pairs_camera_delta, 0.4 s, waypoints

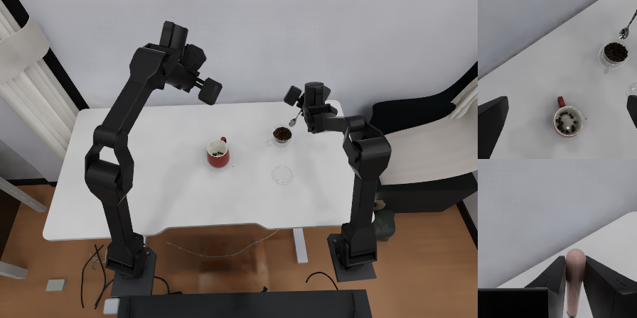R 260 -221 1081, 13 -48 86, 89 44 11, 9. L -109 -212 844, 35 -3 93, 82 49 -29, 86. Camera 1032, 1 -51 -86

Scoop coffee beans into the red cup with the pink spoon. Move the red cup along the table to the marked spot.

R: position x=-16 y=+9 z=-3 rotation rx=+4.7 ry=+3.8 rz=-6.5 grip=-9 | L: position x=+0 y=+0 z=+0
